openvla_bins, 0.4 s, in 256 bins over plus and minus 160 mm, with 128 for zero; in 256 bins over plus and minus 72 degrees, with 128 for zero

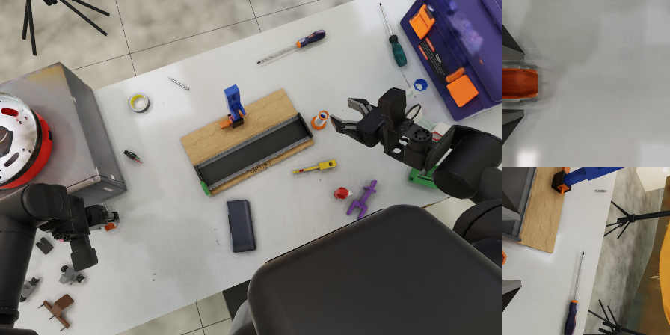R 237 -145 745, -57 -50 65, 74 -66 13, 59. L -430 161 853, 2 24 97, -94 33 -6, 49. Camera 893, 0 -19 -98

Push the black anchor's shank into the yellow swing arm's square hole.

128 128 128 128 128 128 143 128 130 134 128 128 128 120
